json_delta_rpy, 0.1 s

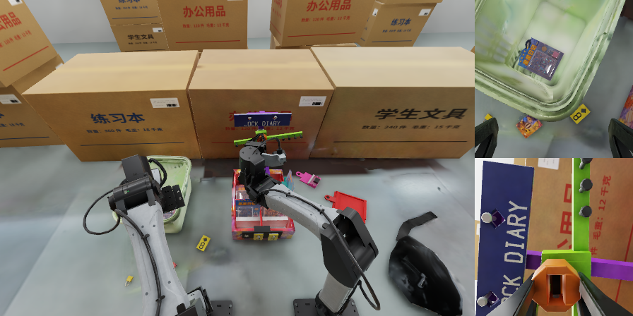R 470 -15 333, 95 -32 1, -4 -14 -99, 35. L 247 313 273, 42 17 -89, 38 -92 0, 95. Camera -71 69 822, 68 1 -73, -1 -100 -2

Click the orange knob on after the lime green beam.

{"right": {"position": {"x": 1.9, "y": -0.1, "z": -0.1}, "grip": 0.24}, "left": {"grip": 0.98}}
